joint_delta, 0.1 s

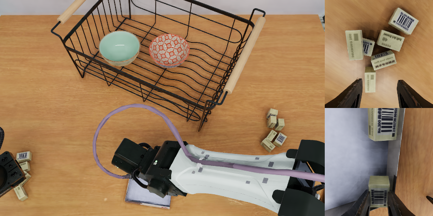R joints 62 107 65 -40 24 -21, 225 -25 28, 41 -8 -91, 90 -13 42, 19. L joints 9 59 33 -51 0 -30, 181 333 60, 21 3 -98, 61 -79 11, 40. Camera 0 -9 721, 49 0 -87, 0 -100 0

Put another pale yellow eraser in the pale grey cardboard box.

R500500500500500500495 L500500500500500500501
